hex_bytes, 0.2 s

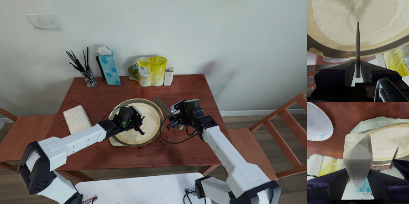R 99 617 399, -42 71 57, -81 -2 -58, 31. L -73 671 415, 46 66 59, -66 -19 72, 9. Camera 831, 0 77 63, 100 0 0

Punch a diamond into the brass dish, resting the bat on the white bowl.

84F6C78A289483688CFFF82585686482E963895FFF
